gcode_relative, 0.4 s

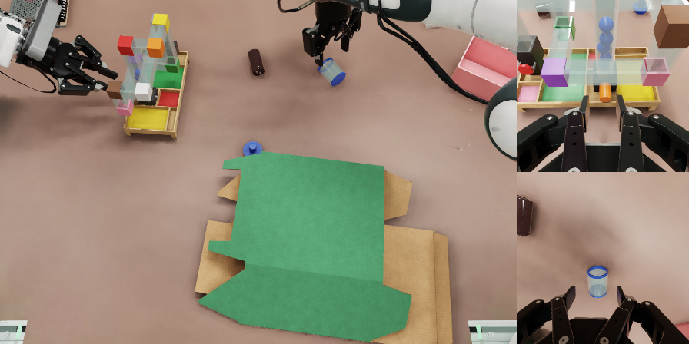R 637 -184 68, -20 -13 -97, 56 -83 0, 71. L 552 302 87, -7 -79 -61, -100 9 0, 32. Camera 20 -6 834, 40 -1 -92, -1 -100 1

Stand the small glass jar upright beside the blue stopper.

T1 G91 G1 X-3.1 Y-1.6 Z-16.3 A0.0 B0.0 C0.0 S71.6
T2 G91 G1 X0.0 Y0.0 Z0.0 A0.0 B0.0 C0.0 S31.9
